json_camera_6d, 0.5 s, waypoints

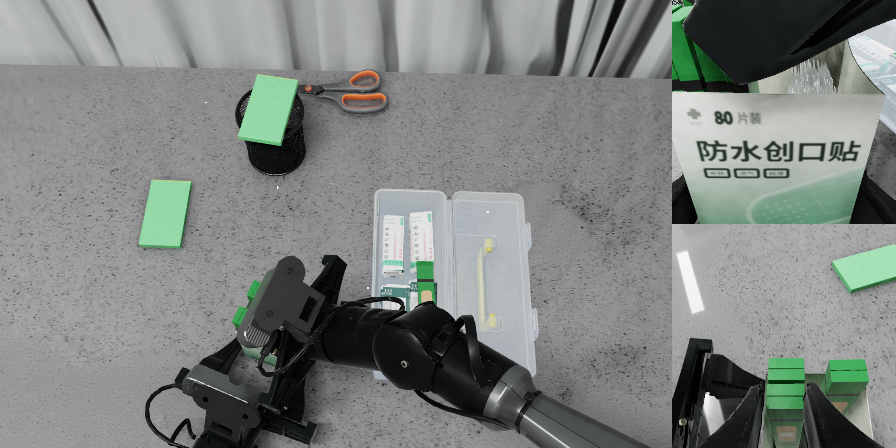R -83 109 778, -71 1 70, 38 -83 40, 19. L -77 156 849, 38 -72 59, 92 34 -18, 76. Camera 859, -2 -45 -89
{"right": {"position": [-0.083, 0.109, 0.778], "rotation": [-0.587, -0.550, -0.593, 0.380, -0.835, 0.399], "gripper": 0.019}, "left": {"position": [-0.077, 0.156, 0.849], "rotation": [0.066, -0.609, -0.790, 0.924, 0.336, -0.182], "gripper": 0.076}}

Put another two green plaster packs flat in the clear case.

{"right": {"position": [-0.072, 0.114, 0.777], "rotation": [-0.518, -0.547, -0.658, 0.375, -0.836, 0.400], "gripper": 0.017}, "left": {"position": [-0.077, 0.156, 0.849], "rotation": [0.065, -0.610, -0.790, 0.924, 0.336, -0.183], "gripper": 0.074}}
